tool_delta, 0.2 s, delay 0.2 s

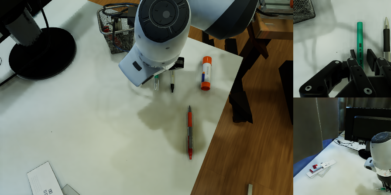R 30 526 369, 2 92 40, 100 1 -7, 26. Camera 544, 0 89 46, 100 0 0

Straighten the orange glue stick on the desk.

R502501499499500500501
